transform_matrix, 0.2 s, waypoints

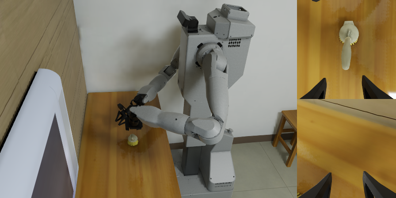R 568 46 110, 75 36 -55, 43 -91 -1, 43. L 480 244 210, 7 -42 -91, -100 -1 -7, 49. Camera 536 1577 1343, -10 -82 -56, -99 12 0
right matrix: 0.499 0.425 0.755 0.568 0.226 -0.905 0.361 0.046 0.836 -0.010 -0.548 0.110; gripper: 0.043
left matrix: -0.018 -0.998 0.067 0.480 -0.909 -0.012 -0.418 0.244 0.417 -0.068 -0.906 0.210; gripper: 0.049

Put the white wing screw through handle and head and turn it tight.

right matrix: 0.500 0.425 0.755 0.568 0.226 -0.905 0.361 0.046 0.836 -0.010 -0.548 0.110; gripper: 0.045
left matrix: -0.014 -0.999 0.051 0.478 -0.911 -0.008 -0.412 0.242 0.412 -0.052 -0.910 0.208; gripper: 0.050
